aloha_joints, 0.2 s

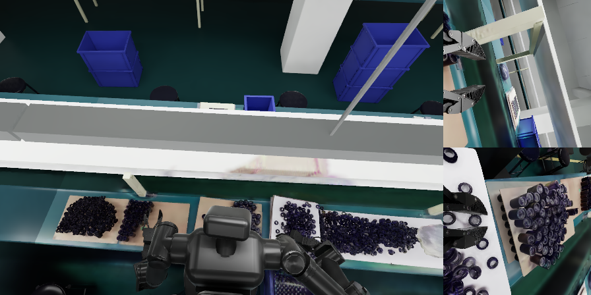R joints 54 -50 -10 -99 -6 -17 45, 144 -316 99, 21 64 -74, 94 -34 -3, 22. L joints 17 14 17 -33 17 -78 -27, 258 430 136, 100 0 0, 0 -97 -26, 51. Camera -102 19 1545, 51 2 -86, 6 -100 1
[0.292, 0.245, 0.290, -0.570, 0.292, -1.355, -0.467, 0.48, 0.949, -0.880, -0.180, -1.727, -0.100, -0.305, 0.788, 0.21]

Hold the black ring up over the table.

[0.292, 0.245, 0.290, -0.570, 0.292, -1.355, -0.467, 0.48, 0.978, -0.890, -0.215, -1.770, -0.118, -0.275, 0.795, 0.12]
